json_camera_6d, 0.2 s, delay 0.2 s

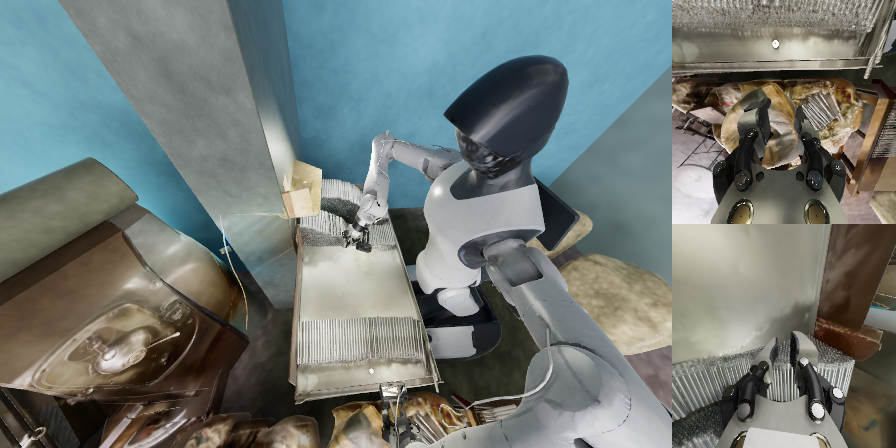R 41 103 996, -49 75 44, -84 -28 -46, 16. L 170 561 599, -3 30 95, 100 -7 5, 29. Camera 1009, -1 -64 -77
{"right": {"position": [0.041, 0.103, 0.996], "rotation": [0.223, 0.596, -0.772, -0.840, -0.284, -0.462], "gripper": 0.016}, "left": {"position": [0.170, 0.561, 0.599], "rotation": [-0.082, -0.951, 0.299, 0.996, -0.069, 0.055], "gripper": 0.029}}

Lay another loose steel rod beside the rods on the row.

{"right": {"position": [0.025, 0.064, 1.030], "rotation": [0.240, 0.605, -0.759, -0.817, -0.297, -0.495], "gripper": 0.009}, "left": {"position": [0.170, 0.561, 0.599], "rotation": [-0.083, -0.951, 0.299, 0.996, -0.069, 0.056], "gripper": 0.030}}
